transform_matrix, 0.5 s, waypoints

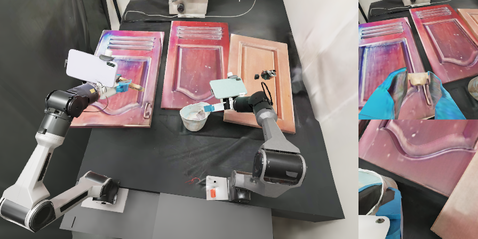R 329 -163 91, 46 42 -78, 34 -90 -28, 7. L 351 172 278, 76 -26 -59, -32 -95 0, 24. Camera -160 -35 883, 48 0 -88, -1 -100 -1
right matrix: 0.821 0.339 0.459 0.329 0.138 -0.899 0.416 -0.163 0.554 -0.278 -0.785 0.091; gripper: 0.007
left matrix: 0.560 -0.323 0.763 0.351 -0.188 -0.946 -0.263 0.172 0.807 0.004 -0.591 0.278; gripper: 0.024

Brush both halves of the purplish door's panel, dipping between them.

right matrix: 0.817 0.343 0.464 0.329 0.142 -0.899 0.414 -0.163 0.559 -0.272 -0.783 0.092; gripper: 0.005
left matrix: 0.541 -0.488 0.684 0.358 -0.302 -0.873 -0.384 0.101 0.785 0.002 -0.620 0.296; gripper: 0.000
